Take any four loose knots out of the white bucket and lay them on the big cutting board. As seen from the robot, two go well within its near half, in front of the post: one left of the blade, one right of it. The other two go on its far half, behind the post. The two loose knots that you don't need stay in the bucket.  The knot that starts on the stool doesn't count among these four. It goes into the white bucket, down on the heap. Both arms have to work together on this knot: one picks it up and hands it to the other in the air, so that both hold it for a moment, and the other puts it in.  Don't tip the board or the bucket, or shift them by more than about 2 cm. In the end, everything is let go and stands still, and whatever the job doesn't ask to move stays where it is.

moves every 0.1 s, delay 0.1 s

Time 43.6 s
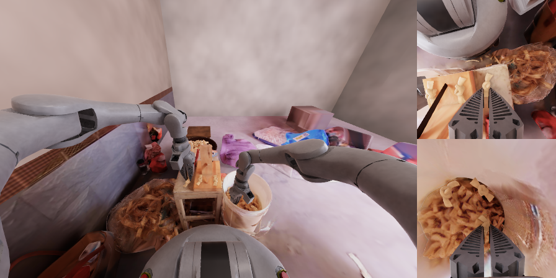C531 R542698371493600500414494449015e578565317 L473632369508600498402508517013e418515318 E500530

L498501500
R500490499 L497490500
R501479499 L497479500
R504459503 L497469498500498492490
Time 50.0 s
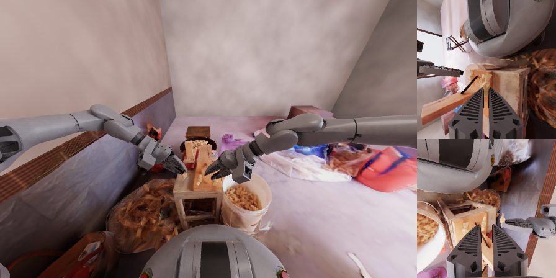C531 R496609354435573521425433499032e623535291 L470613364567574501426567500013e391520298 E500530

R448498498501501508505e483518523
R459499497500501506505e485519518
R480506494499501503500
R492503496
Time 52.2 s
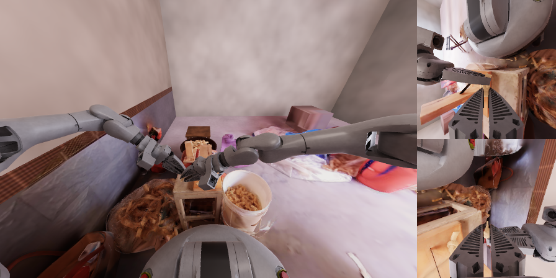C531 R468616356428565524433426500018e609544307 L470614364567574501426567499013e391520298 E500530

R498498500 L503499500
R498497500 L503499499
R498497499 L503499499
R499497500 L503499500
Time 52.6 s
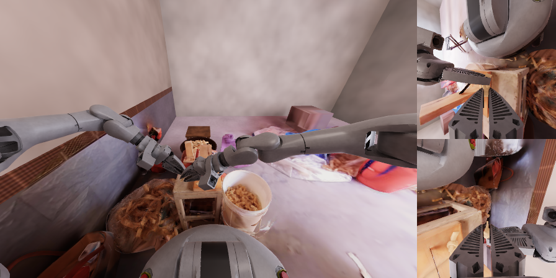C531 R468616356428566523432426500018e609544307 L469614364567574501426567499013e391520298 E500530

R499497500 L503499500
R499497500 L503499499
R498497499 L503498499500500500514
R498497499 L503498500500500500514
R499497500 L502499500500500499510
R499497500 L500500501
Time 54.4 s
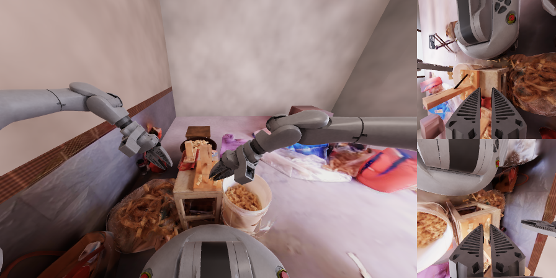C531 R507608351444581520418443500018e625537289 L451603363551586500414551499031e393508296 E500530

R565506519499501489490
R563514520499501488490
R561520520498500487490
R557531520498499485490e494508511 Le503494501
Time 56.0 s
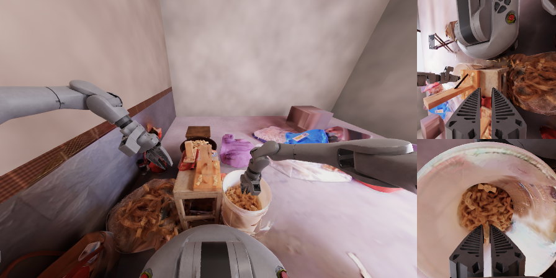C531 R558680379499599517400499500018e604560306 L451603363550586500414550499031e394506296 E500530

R501547496e478529499 L500496503
R501533498e483522498 L500498502
R501525494
R501513496
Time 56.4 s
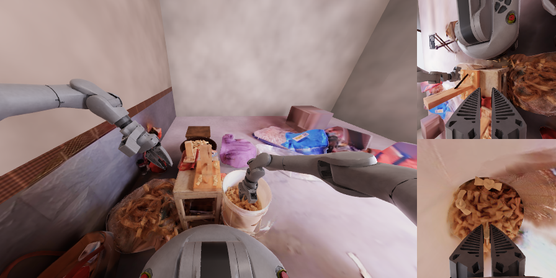C531 R558696380499599516400499500018e596569307 L451603363550586500414550499031e394505296 E500530

R502506496
R502504496
R503503496
R502502497
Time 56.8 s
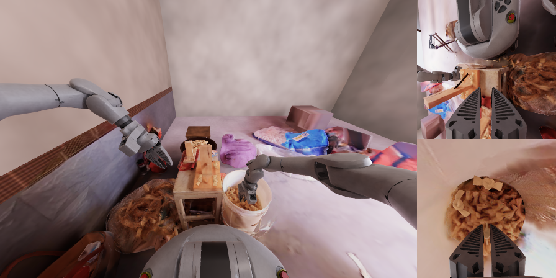C531 R558697380499599516400499500018e595571307 L451603364550586501414550499031e394505296 E500530

R502502498
R502502498
R502502498
R502502497
R502502497
R501501498
R501501498
R501501498
R502501499
R502501499
R502501499
R502501498
R502501498
R501501499
R502501499
R502501499
R502501499
R502501499
R502501498
R501501498
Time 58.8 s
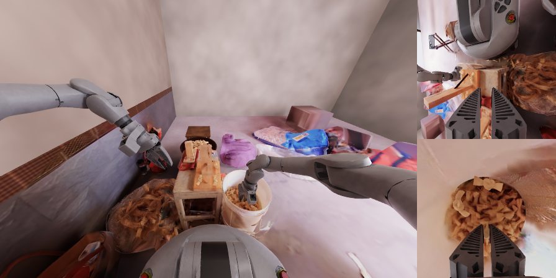C531 R558698380499599516400499500018e595571307 L451602364550586501414550499031e394505296 E500530

R501501499
R502501499
R502501499
R502501498500500499514
R502500498500500499514
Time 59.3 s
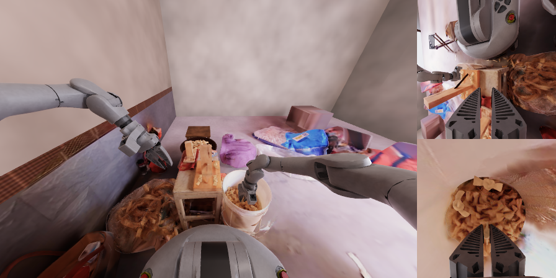C531 R558698379499599516400499499019e595571307 L451602364550586501414550499031e394505296 E500530

R501493498500500500511
R502485497
R502469497
R501458497
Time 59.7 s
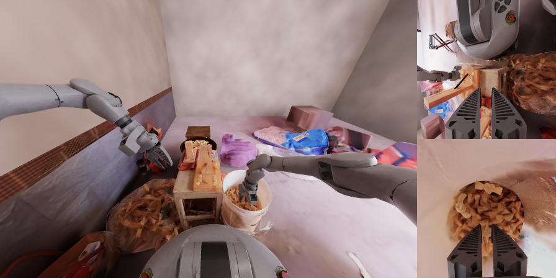C531 R558694377500599515400500499029e598569306 L451602364550586501414550499031e394505296 E500530

R501447497
R502441496
R502438496
R502439495e519481492
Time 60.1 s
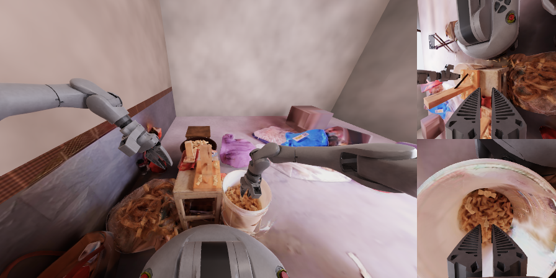C531 R558674374500599515400500499029e607560304 L451602364550586501414550499031e394505296 E500530

R502440496e516482492
R503445492
R502454496
R501463499
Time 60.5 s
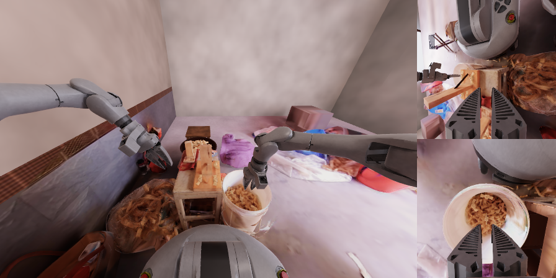C531 R558652371500599515400500499029e613553301 L451602364550586501414550499031e394505296 E500530

R501480500
R500491502
R500496501
R500497501
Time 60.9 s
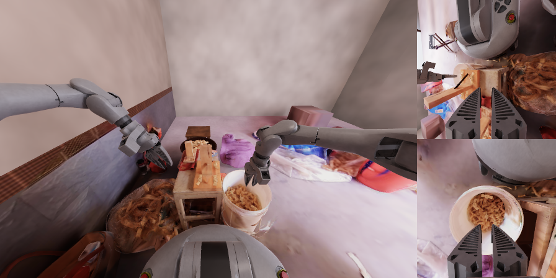C531 R559646370500599516400500499029e614550301 L451602364550586501414550499031e394505296 E500530

R500497501
R500497501
R500497501
R500497501
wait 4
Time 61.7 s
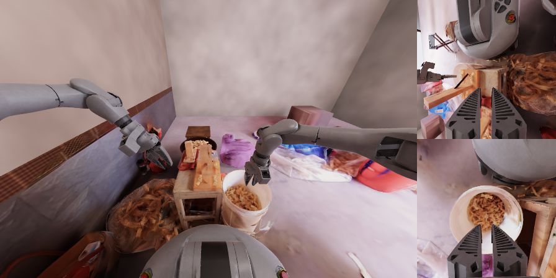C531 R559645371500599516400500499029e615549301 L451602364550586501414550499031e394505296 E500530

hold
hold
hold
hold
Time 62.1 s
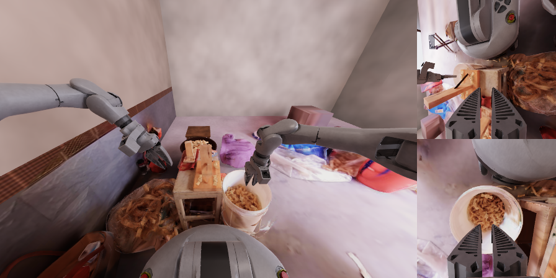C531 R559645371500599516400500499029e615549301 L451602364550586501414550499031e394505296 E500530

hold
hold
hold
hold
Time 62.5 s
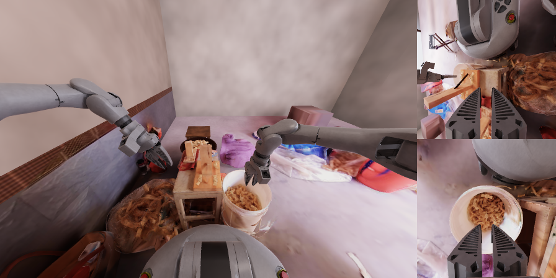C531 R559645371500599516400500499029e615549301 L451602364550586501414550499031e394505296 E500530

hold
hold
hold
hold
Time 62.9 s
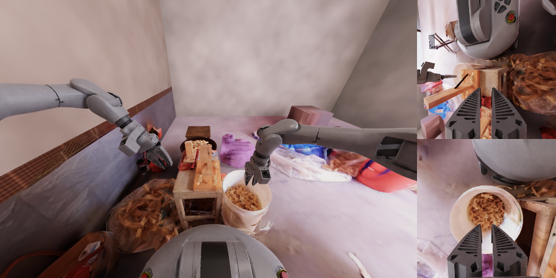C531 R559645371500599516400500499029e615549301 L451602364550586501414550499031e394505296 E500530

done
